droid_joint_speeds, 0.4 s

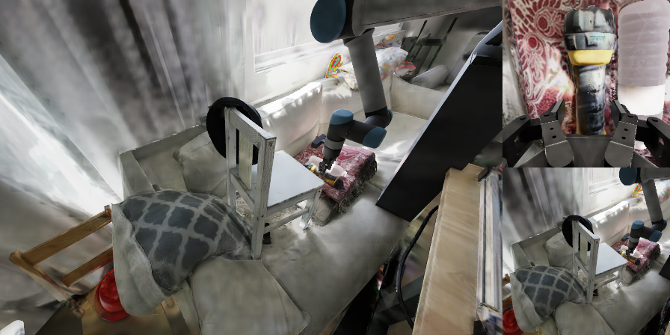R joints -182 11 111 -211 -90 1, 320 119 178, 0 0 -100, -6 -100 0, 56. Camera 123 820 822, 52 -51 -68, -74 -67 -6

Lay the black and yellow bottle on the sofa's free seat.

[0.00, 0.14, -0.18, 0.04, 0.00, -0.01, 0.36]
